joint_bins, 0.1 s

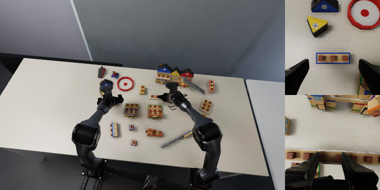R joints 34 116 -82 -17 35 39, 450 -99 108, 52 4 -85, 2 -100 -4, 45. L joints -13 95 -58 16 30 -37, 392 279 91, 48 14 -87, 29 -96 0, 97. Camera -120 43 1056, 51 3 -86, 10 -99 3

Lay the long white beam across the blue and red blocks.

135 127 126 127 132 133 90 128 128 128 128 128 128 255
